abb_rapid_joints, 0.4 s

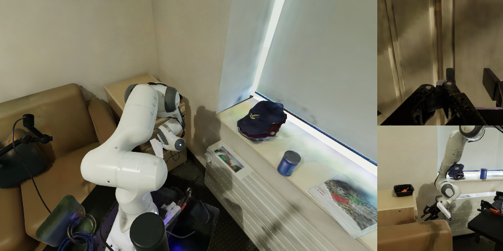R joints 15 71 0 -97 128 136 -79, 564 265 -160, 40 69 -61, 33 51 79, 40. Camera -252 -319 938, 66 29 -70, 40 -92 0
MoveAbsJ [15.3,70.7,0.2,-96.8,128.3,136.3,-78.6], vmax, fine, tool0;
g_MoveTo 40.0;

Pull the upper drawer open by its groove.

MoveAbsJ [15.8,63.3,1.0,-104.0,130.0,134.7,-81.0], vmax, fine, tool0;
